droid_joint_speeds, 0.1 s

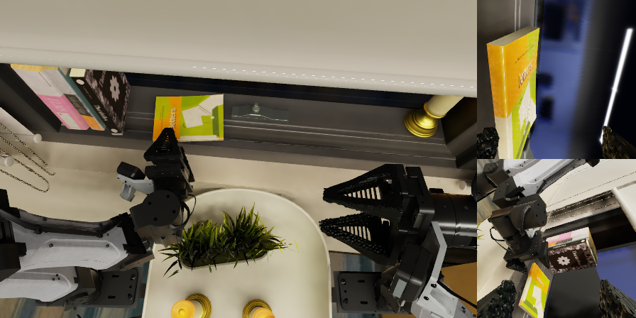R joints 29 31 53 -42 -53 -83, 76 -112 349, 10 98 -20, 41 14 90, 58. L joints -63 85 14 62 -66 -102, 264 135 156, 100 5 -7, 6 10 99, 74. Camera -22 -2 708, 42 1 -91, 2 -100 0

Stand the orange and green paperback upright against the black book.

[0.00, 0.00, 0.00, 0.00, 0.00, 0.00, 0.38, 0.00, -0.10, 0.01, -0.15, 0.01, -0.04, 0.20]
